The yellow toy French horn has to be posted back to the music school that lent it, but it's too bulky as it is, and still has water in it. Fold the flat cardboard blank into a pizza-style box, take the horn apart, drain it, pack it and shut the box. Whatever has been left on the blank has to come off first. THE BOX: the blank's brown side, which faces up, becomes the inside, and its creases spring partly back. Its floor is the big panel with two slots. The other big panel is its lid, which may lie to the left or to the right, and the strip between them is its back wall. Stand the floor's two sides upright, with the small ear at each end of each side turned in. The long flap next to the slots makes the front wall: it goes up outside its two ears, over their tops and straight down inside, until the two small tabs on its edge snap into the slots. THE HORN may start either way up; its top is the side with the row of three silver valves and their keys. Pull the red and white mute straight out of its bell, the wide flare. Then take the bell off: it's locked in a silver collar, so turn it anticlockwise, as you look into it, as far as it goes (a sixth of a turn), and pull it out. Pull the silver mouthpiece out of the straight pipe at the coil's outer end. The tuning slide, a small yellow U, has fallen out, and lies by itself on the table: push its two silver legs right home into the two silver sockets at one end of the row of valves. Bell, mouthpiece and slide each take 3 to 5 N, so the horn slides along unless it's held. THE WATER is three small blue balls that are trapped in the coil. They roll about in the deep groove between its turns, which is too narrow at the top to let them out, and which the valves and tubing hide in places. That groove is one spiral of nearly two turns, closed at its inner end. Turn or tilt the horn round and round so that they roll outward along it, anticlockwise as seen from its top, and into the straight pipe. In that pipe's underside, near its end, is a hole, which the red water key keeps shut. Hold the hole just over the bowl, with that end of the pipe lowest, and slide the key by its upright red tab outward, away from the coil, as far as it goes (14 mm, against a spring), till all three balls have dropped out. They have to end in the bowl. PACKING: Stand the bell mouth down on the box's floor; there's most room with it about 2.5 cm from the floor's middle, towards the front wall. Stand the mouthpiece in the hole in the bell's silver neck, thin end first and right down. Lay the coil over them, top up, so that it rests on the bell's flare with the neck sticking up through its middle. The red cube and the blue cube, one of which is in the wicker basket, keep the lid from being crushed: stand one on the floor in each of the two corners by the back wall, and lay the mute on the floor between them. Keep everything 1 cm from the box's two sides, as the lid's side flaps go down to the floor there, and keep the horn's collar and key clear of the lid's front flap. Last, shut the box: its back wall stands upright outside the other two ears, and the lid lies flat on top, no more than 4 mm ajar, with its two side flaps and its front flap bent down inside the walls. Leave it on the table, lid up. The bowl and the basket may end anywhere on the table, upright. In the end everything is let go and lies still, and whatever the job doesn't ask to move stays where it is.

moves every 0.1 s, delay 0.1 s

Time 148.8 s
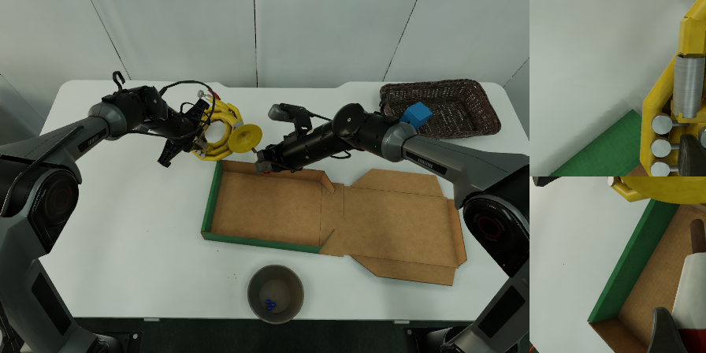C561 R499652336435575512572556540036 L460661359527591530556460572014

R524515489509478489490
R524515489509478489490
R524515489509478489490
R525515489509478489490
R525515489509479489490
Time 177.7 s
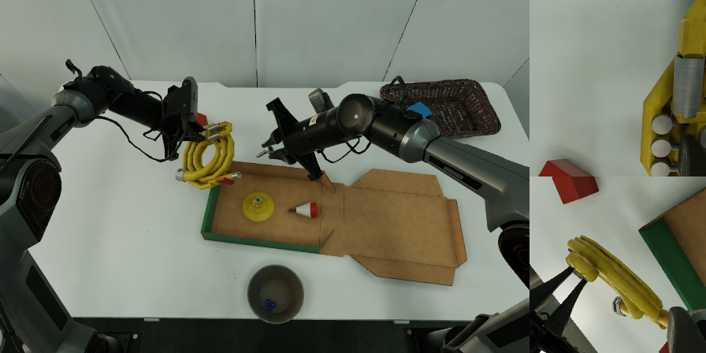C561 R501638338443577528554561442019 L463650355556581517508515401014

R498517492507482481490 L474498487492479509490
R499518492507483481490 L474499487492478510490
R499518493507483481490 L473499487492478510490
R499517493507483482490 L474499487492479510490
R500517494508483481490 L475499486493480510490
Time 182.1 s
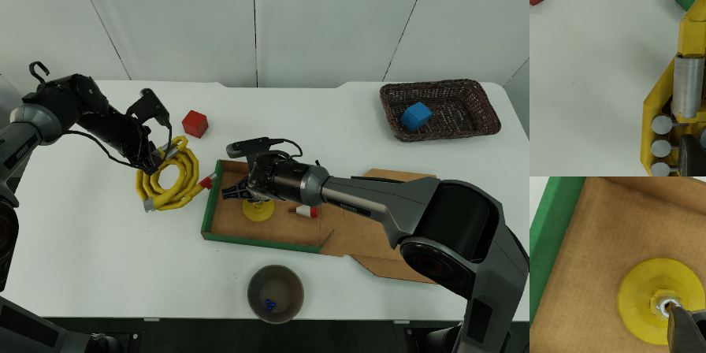C561 R496666331491593537597500523019 L440649340522597514560498420014

R496503501501499503490 L491501497
R496502501501499503490 L492501497
R497502502 L494501496
R497503501501500503490 L497501496
R497505501502500503490 L500501496
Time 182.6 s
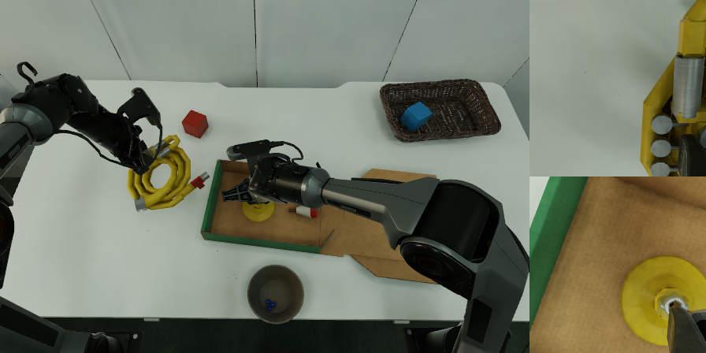C561 R496667330489592537597502524019 L436649341521597515560499420014

R497504501501499503490 L501501496
R496502501501499503490 L501501496
R496500501 L501501496
R497500501 L501501496
R497500501 L501501497
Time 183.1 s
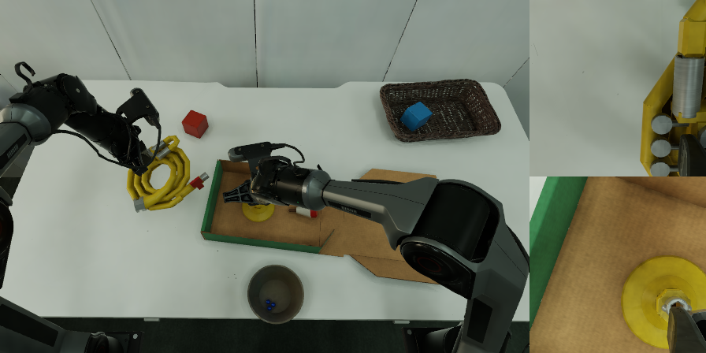C561 R496669330488592537597503524019 L436649340522596514560498420014

R497499501
R497499501
R498499501
hold
hold
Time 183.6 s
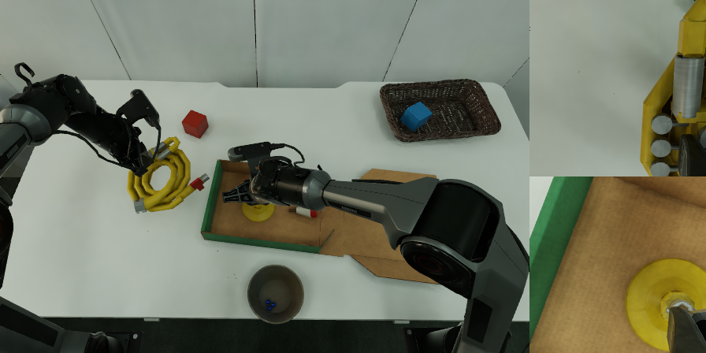C561 R495669330487592538597504524019 L436649340523596513559497420014

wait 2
R499501500
R499502499
R498503499
R498504499
R499506499
R499508499
R500509499
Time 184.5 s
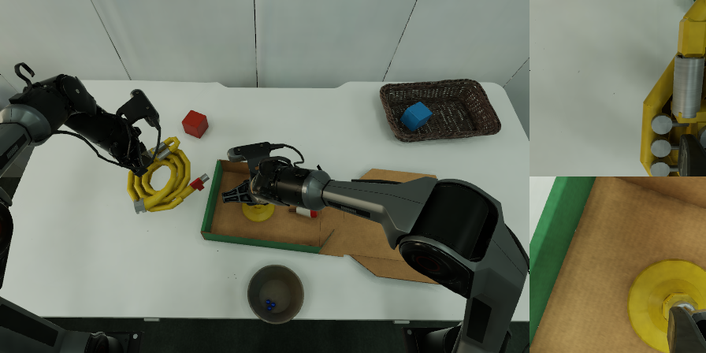C561 R495669331486592538597505525019 L436649340523596513559497420014

R500509500
R500510500
R500511500
R501510500
R501511500
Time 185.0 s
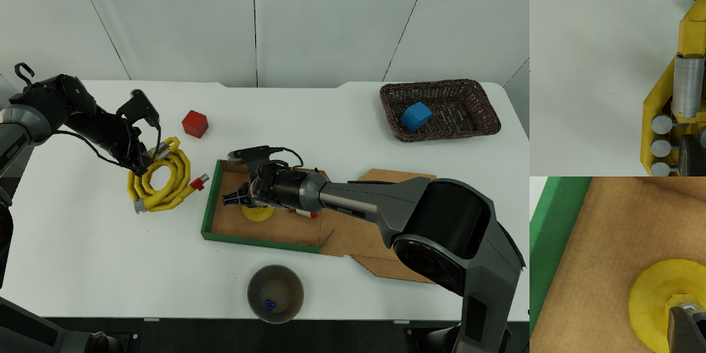C561 R495672330486592537597505525019 L436649340523596513559497420014

R500511500
R500510500
R500510500
R500510500
R501510500
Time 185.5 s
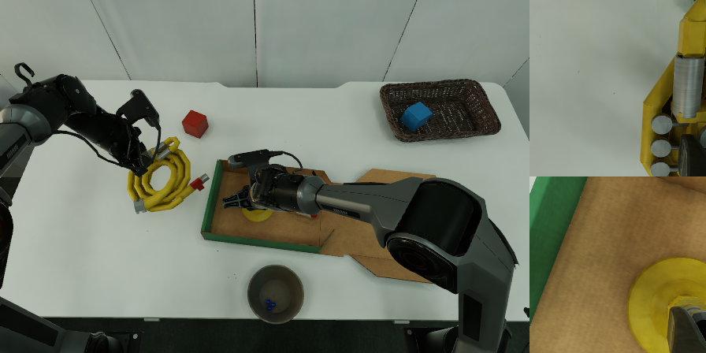C561 R494676330486592537597505525019 L436649340523596513559497420014

R501511500
R501511500
R501511500
R501508500
R502508499
